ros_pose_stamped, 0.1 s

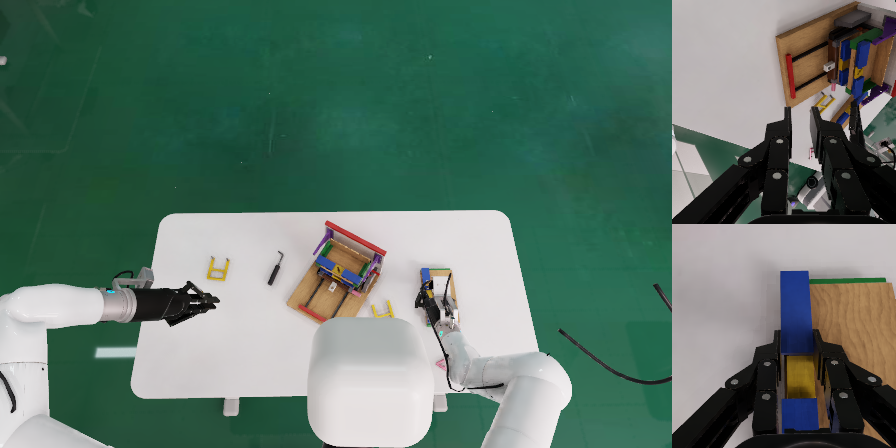R 592 -277 35, 73 5 -68, 7 -100 0, 24. L 433 310 293, 31 -53 -79, 65 -49 58, 15. Camera 75 8 1393, 47 1 -88, 4 -100 1
right_pose: {position: {x: 0.5921, y: -0.2768, z: 0.0349}, orientation: {x: -0.915, y: -0.030, z: -0.401, w: 0.014}}
right_gripper: {position: 0.0238}
left_pose: {position: {x: 0.4327, y: 0.3098, z: 0.2926}, orientation: {x: 0.861, y: 0.391, z: 0.033, w: 0.323}}
left_gripper: {position: 0.0152}

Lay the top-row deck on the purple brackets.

right_pose: {position: {x: 0.5923, y: -0.2767, z: 0.0350}, orientation: {x: -0.915, y: -0.029, z: -0.401, w: 0.013}}
right_gripper: {position: 0.0000}
left_pose: {position: {x: 0.4328, y: 0.3098, z: 0.2926}, orientation: {x: 0.861, y: 0.391, z: 0.033, w: 0.323}}
left_gripper: {position: 0.0163}
